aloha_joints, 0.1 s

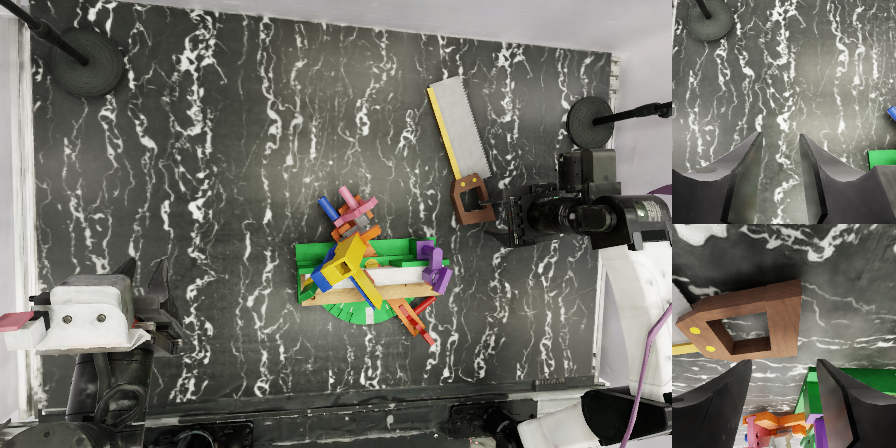R joints 3 131 115 -75 0 85, 434 -241 61, -2 0 -100, -99 -15 2, 50. L joints 0 75 81 -36 -1 0, 383 304 300, 86 0 -50, 0 -100 0, 27. Camera 458 179 723, -6 -18 -98, 2 -98 18
[-0.005, 1.308, 1.411, -0.627, -0.014, 0.003, 0.30, 0.057, 2.279, 2.000, -1.316, -0.004, 1.478, 0.55]

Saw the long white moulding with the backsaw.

[-0.005, 1.308, 1.411, -0.627, -0.014, 0.003, 0.31, 0.058, 2.284, 1.948, -1.262, 0.004, 1.480, 0.55]
